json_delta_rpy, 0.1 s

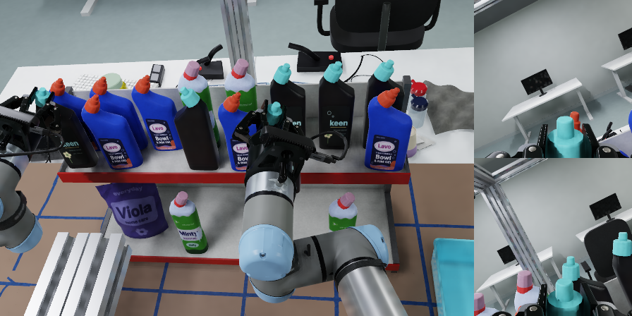R 636 -123 612, 100 0 0, 0 -90 -43, 33. L 725 390 585, 100 0 -1, 0 -90 -43, 33. Camera 13 -198 1196, 65 17 -74, 11 -99 -13

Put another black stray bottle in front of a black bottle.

{"right": {"position": {"x": 14.0, "y": -15.9, "z": 0.3}, "grip": 0.00}, "left": {"position": {"x": 0.1, "y": 0.1, "z": 2.1}, "grip": 0.00}}
